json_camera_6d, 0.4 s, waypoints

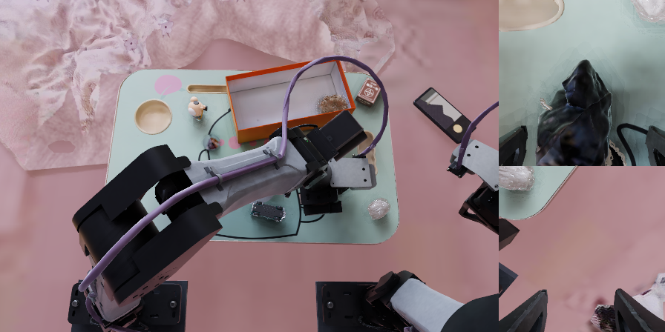R 379 61 587, -5 26 97, 74 -64 21, 46. L 155 38 704, 40 25 88, 4 96 -29, 82. Camera 714, 0 -30 -95
{"right": {"position": [0.379, 0.061, 0.587], "rotation": [-0.668, -0.727, 0.159, 0.742, -0.637, 0.208], "gripper": 0.046}, "left": {"position": [0.155, 0.038, 0.704], "rotation": [0.916, -0.150, -0.371, 0.039, 0.956, -0.290], "gripper": 0.082}}

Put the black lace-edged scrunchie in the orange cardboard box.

{"right": {"position": [0.379, 0.061, 0.587], "rotation": [-0.668, -0.727, 0.159, 0.742, -0.637, 0.208], "gripper": 0.047}, "left": {"position": [0.156, 0.040, 0.716], "rotation": [0.915, -0.153, -0.373, 0.043, 0.956, -0.289], "gripper": 0.082}}
